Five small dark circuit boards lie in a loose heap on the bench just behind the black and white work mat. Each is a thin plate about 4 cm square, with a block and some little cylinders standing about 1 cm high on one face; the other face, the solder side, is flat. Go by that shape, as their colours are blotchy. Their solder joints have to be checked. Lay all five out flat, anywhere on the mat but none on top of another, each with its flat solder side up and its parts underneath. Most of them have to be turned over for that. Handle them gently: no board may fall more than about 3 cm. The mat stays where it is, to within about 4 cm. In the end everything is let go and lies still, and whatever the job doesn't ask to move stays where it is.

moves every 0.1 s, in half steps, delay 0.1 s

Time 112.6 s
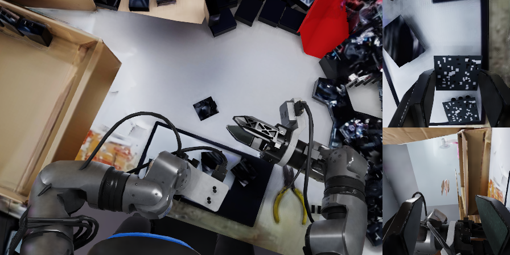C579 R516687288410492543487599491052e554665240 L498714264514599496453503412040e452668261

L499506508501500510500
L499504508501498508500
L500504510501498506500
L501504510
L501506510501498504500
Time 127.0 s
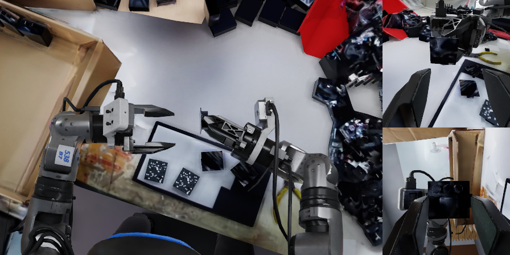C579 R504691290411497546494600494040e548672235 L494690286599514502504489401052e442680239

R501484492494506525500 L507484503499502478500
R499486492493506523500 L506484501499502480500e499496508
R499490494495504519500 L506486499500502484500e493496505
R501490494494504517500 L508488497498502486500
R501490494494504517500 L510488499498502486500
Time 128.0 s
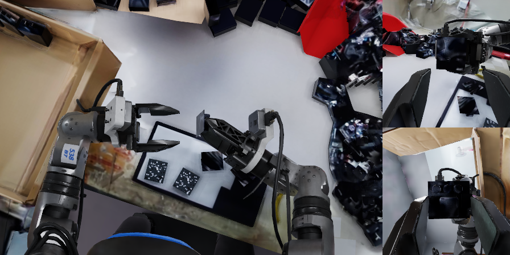C579 R504687288418478553468594489040e546674232 L496688287600497501500486401052e444680241

R501492494494502515500 L510488499500500490500e495496505
R501494494496502515500e485510492 L512488498498500488500e495496505
R501492494496504515500e482512491 L514488498498502488500
R501498494496502511500 L512488500499502490500
R503500493497502507500 L508490501499502492500
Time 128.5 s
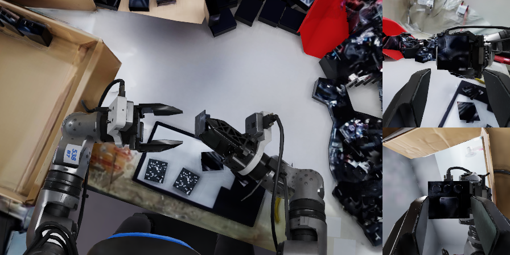C579 R504685288421472555459591488040e544675232 L497687287600493501500486401052e444680241

R497500494 L506490499499500494500
R497500496 L504490497
R497500496 L504490497
R497502494 L504492497
R499500496 L504494497
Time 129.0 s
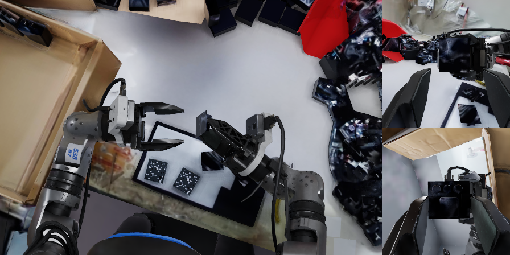C579 R504685288422471556458590488040e543676231 L497687287600492501500486401052e444680242

R499500496 L504494497
R499502496 L504494497
R497502496 L504494497
R497502496 L504494497
R497500496 L502494498
R497500496 L502496498
R497500496
R497500496
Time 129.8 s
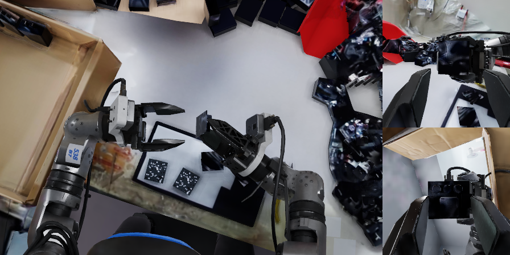C579 R504685288422471556458590488040e543676231 L498686287600491501500486401052e444680242

R497500496
R497500496
R497500496
R497500496
R497500496
R497500496
R497500496
R499500496
R499500496
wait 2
L508498501
L514496502502502498500
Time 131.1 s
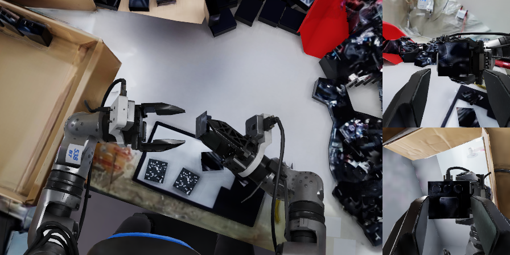C579 R504686287422471556458590487040e543676231 L498686287600490501499485401052e444680242

L525494502
L529494506502502498500
L523498505
L523502503
L523504503502500500500
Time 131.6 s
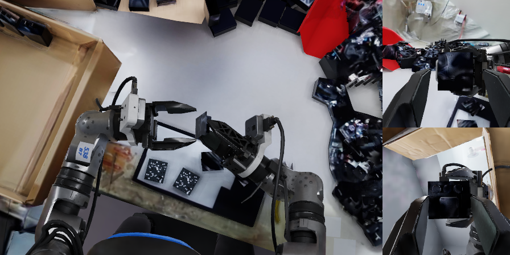C579 R504685287422471556457590487040e543676231 L503684287599487500498485401052e447680243

L523504503
L516506502
L508506501
L506504501
L504502501503502504494
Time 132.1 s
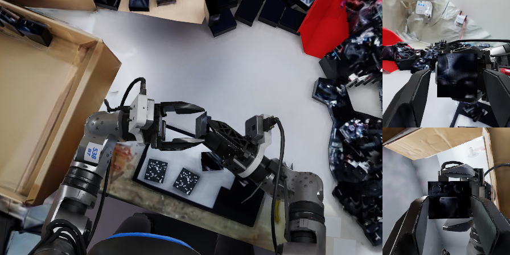C579 R504685287422471556457590487040e543676231 L506685287599486500498485401052e449680243

L502500502503502504494
L502500502502502502487
L502502500502500502487
L500502502502500502487
L502502502502500502487e493496505
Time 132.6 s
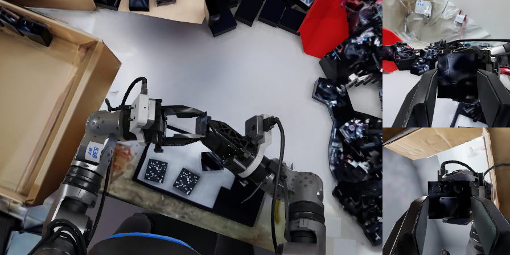C579 R504685287422471556457590487040e543676231 L507685287599486500498486401036e449680243

R500500500500500500515 L502502500500500502488
R500500500500500500515 L502500500500500502494
R500500500500500498510 L500498502500500502494
L498498502502502502494
L496500501502502500504
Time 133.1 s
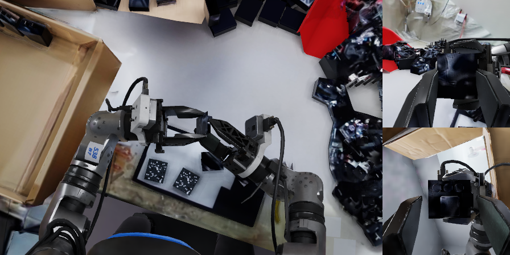C579 R504685287422471556457590487054e543676231 L507685287599487500498485401035e449680244

R502502502 L496498501
R508504501 L492494503
R510506500 L490494503
R516510498 L487498496503502510500
R519512495501498494500 L484502490507504519500
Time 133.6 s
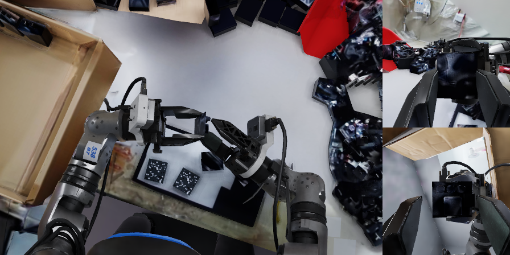C579 R505685287423471556457589487054e544676231 L506685287599487499497486401035e448680244

R522512497505498479500 L491510481509506531500
R520510497509496466500 L502518473510510537500
R512504498508498473500 L505514481508508527500
R510504502507500477500 L506516483508508525500
R513502504507500477500 L505520481508506525500
